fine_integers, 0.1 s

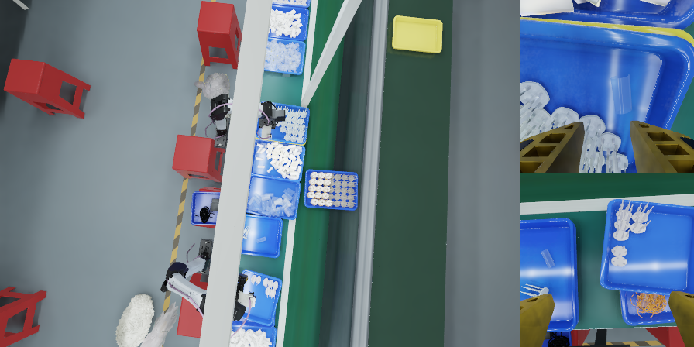R 277 -447 305, 49 -1 -87, -2 -100 0, 94. L 295 446 96, 5 1 -100, -100 -6 -5, 38. Camera 303 -4 1453, -1 11 -99, 99 12 0
27748,-44712,30545,30384,-271,7887,9418,29533,44611,9615,-22627,21198,-435,3774

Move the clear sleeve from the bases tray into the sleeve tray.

27740,-44699,30557,30386,-266,7892,9440,28650,44194,7913,-23230,21248,20,3800
